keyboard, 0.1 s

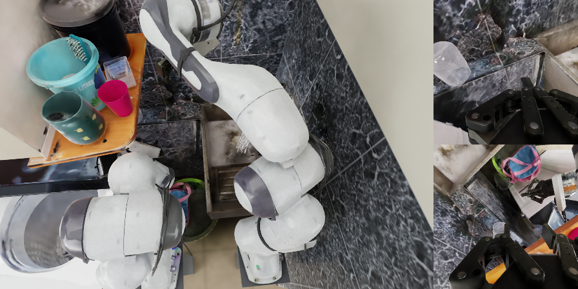R -158 571 571, -25 97 0, -56 -15 -82, 54. L -298 950 519, 11 48 87, 95 19 -23, 1. Camera 1313, -1 88 47, 100 1 0

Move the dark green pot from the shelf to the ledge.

R> a31 r14 s25 i2 q4 j1 x1 L> x1
